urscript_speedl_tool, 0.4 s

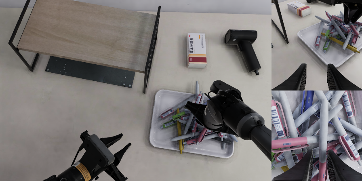R 214 810 218, 5 99 11, 86 2 -51, 20. L -36 755 147, 68 42 60, 67 0 -74, 27. Camera 877, 0 93 37, 100 0 0

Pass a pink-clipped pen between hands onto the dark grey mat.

speedl(in_tool([0.000, 0.000, 0.012, 0.00, 0.00, 0.00]), a=5) # right
rq_move(205) # right
speedl(in_tool([0.000, 0.000, 0.000, 0.00, 0.00, 0.00]), a=5) # left
rq_move(186) # left
